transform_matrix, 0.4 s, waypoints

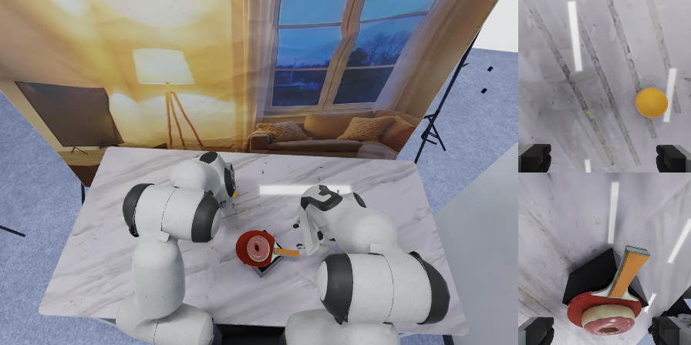R 336 -158 172, -12 60 -79, -99 -13 5, 71. L 526 111 105, 1 -25 -97, 100 4 0, 75. Camera -106 -9 1217, 57 1 -82, 5 -100 2
right matrix: 0.077 -0.990 -0.122 0.336 -0.788 -0.135 0.601 -0.158 -0.611 0.050 -0.790 0.172; gripper: 0.071
left matrix: -0.035 0.999 0.010 0.526 0.966 0.036 -0.255 0.111 -0.255 0.001 -0.967 0.105; gripper: 0.075

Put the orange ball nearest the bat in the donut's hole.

right matrix: 0.040 -0.997 -0.066 0.352 -0.794 -0.072 0.603 -0.210 -0.606 0.028 -0.795 0.226; gripper: 0.072
left matrix: -0.036 0.999 0.001 0.579 0.999 0.036 -0.038 0.118 -0.038 0.000 -0.999 0.081; gripper: 0.076
